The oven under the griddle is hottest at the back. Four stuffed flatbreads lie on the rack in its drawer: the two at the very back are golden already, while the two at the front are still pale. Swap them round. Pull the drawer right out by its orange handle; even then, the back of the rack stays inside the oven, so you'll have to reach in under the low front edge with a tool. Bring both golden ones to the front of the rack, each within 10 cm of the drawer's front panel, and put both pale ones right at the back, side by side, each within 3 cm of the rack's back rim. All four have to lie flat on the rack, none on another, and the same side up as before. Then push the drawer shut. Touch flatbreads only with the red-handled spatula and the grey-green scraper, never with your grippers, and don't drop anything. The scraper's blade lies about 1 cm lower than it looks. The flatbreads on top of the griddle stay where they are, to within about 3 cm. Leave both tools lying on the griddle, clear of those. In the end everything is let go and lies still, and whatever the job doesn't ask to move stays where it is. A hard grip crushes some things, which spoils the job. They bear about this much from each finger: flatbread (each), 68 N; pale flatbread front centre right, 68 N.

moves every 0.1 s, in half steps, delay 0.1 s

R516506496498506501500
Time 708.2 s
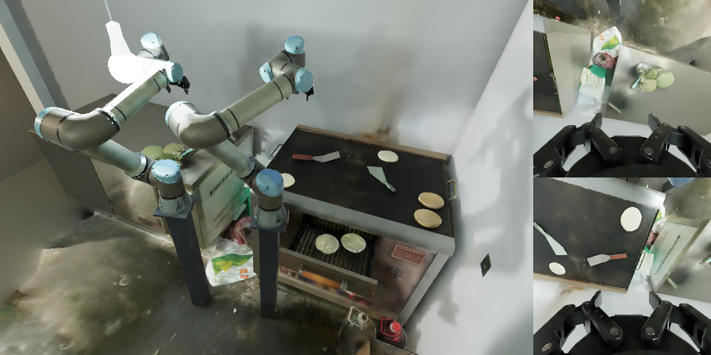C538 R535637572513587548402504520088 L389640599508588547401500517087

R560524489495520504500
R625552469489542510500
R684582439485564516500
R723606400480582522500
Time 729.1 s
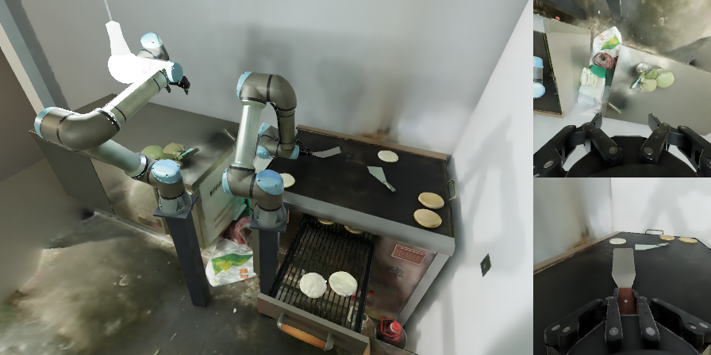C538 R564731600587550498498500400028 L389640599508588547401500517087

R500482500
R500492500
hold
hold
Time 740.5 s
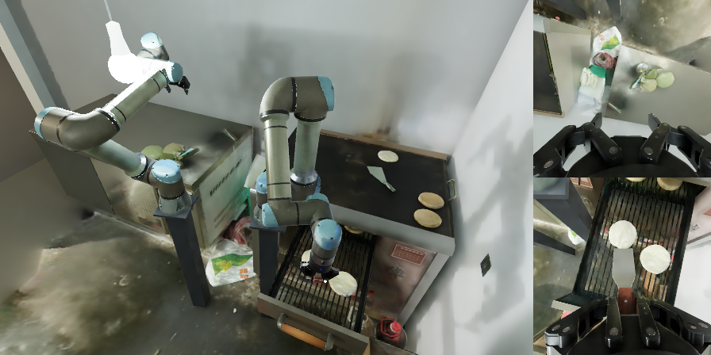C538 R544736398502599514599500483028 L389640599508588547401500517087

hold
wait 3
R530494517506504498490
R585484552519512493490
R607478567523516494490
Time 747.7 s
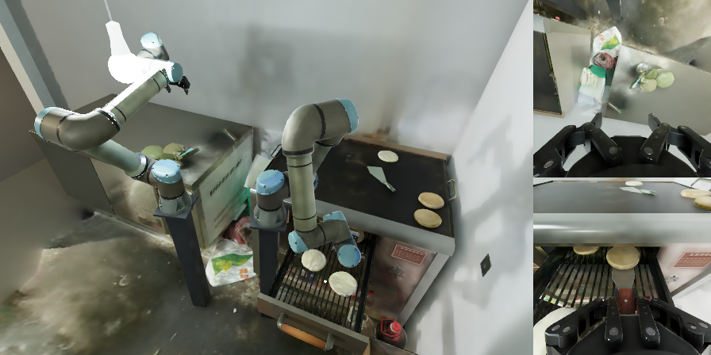C538 R588760447527574562592500460028 L389640599508588547401500517087

R489498474
R488496472
R487496471
R487496471
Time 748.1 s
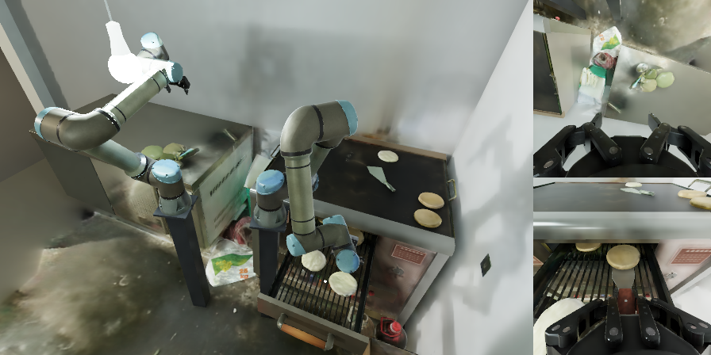C538 R586760442527573562592500460028 L389640599508588547401500517087

R487496471
R488496472
R488498472
R489498474
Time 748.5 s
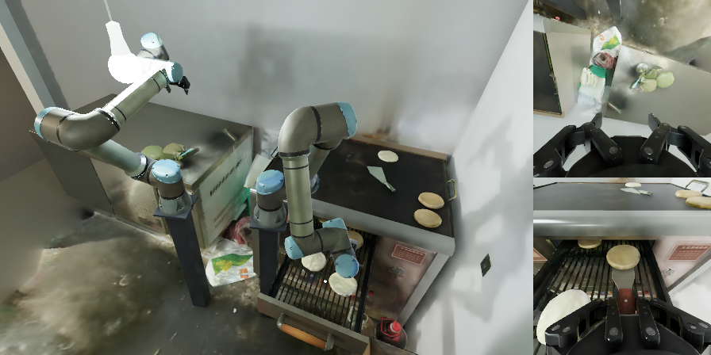C538 R584759437527573562592500460028 L389640599508588547401500517087

R489498474
R489496476
R490498478
R491498482
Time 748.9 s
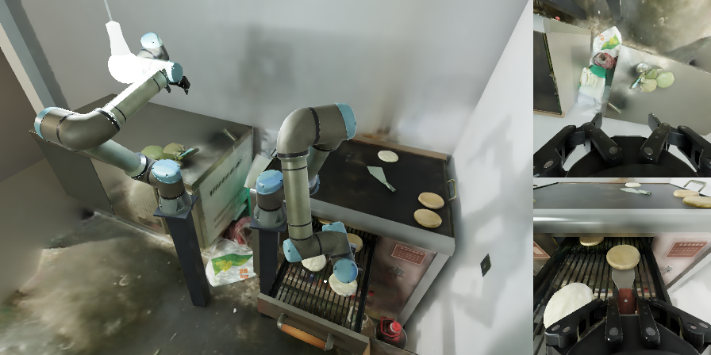C538 R582758432527573562592500460028 L389640599508588547401500517087

R492498484
R493498486
R494498489
R495488493
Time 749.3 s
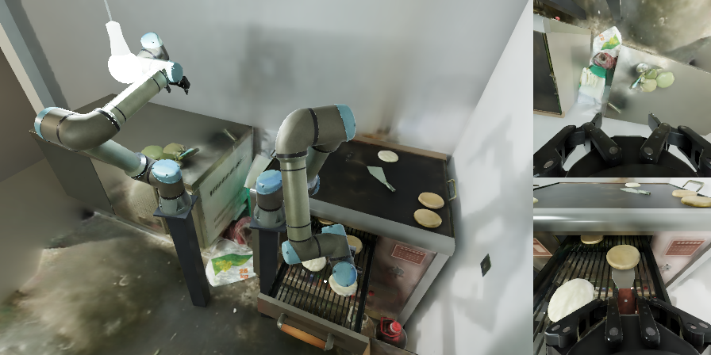C538 R581758429527573562592500460028 L389640599508588547401500517087

R497478492
R497468491
R497468491
R497476492
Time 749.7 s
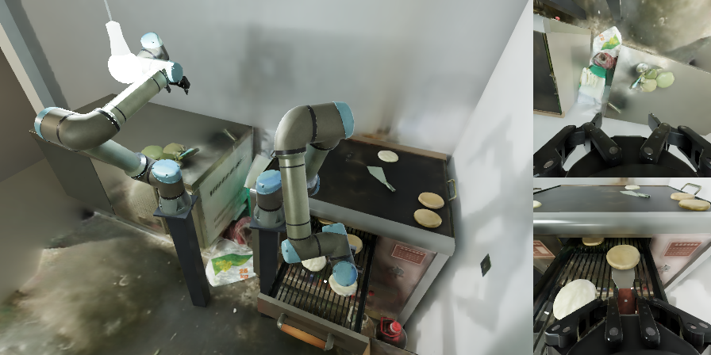C538 R580754428527573562592500460028 L389640599508588547401500517087

R498488494
hold
hold
hold
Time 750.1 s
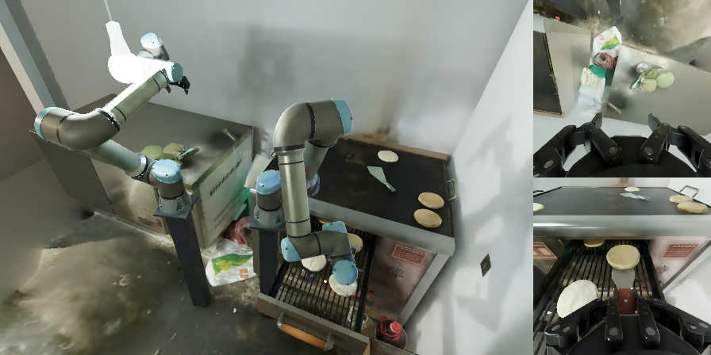C538 R579752427527573562592500460028 L389640599508588547401500517087

hold
R497500497
R484500486500508500490
R466502470500516500490
R444504457502526499490
R426504448502534499490
R409504444502540499490
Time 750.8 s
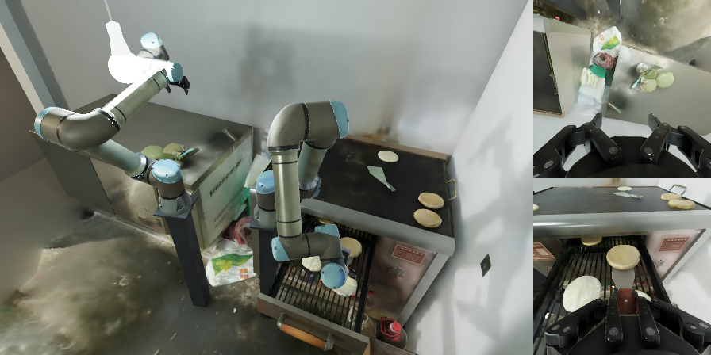C538 R574752422533573560588500452028 L389640599508588547401500517087

R395504440500546500490
R383506442502550499490
R373506448501554497490
R368506459501556497490
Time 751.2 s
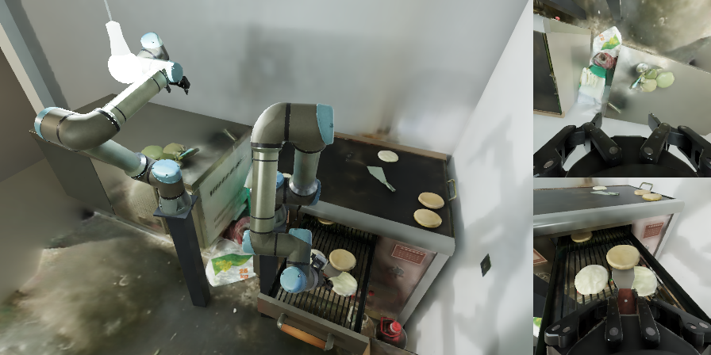C538 R553753410550572547568500427028 L389640599508588547401500517087

R365506468499558498490
R367506478500560500490
R373504489501558497490
R378504498501556497490
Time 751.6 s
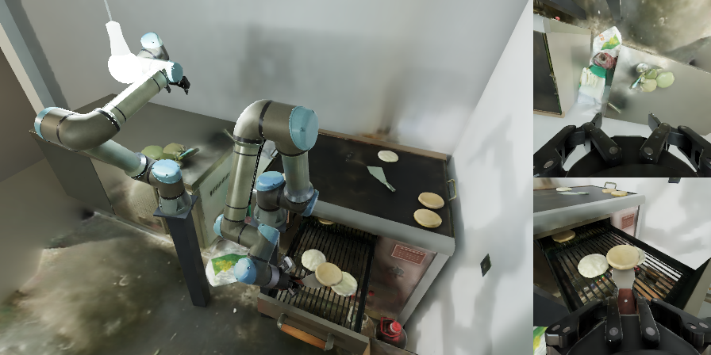C538 R528754405565572525537500407028 L389640599508588547401500517087

R388504507501554497490
R398504512500550500490
R412502515500546500490
R427502516499538498490
